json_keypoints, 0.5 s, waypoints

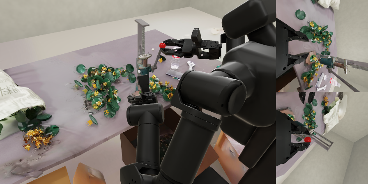R 486 -47 370, 87 46 -17, 48 -71 52, 33. L 436 161 158, 84 -21 -50, -25 -97 0, 53. Camera -192 565 815, 64 -42 -64, -55 -83 0
{"right": {"points": [381.3, -102.1, 390.6, 473.0, -28.0, 356.0, 498.4, -65.5, 383.7]}, "left": {"points": [335.2, 186.6, 218.5, 426.7, 125.7, 158.0, 444.7, 196.6, 158.2]}}

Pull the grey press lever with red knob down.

{"right": {"points": [295.1, -81.6, 302.5, 395.5, -21.3, 266.5, 411.6, -44.0, 307.3]}, "left": {"points": [334.5, 187.1, 218.0, 426.4, 125.5, 158.3, 444.6, 197.7, 158.3]}}
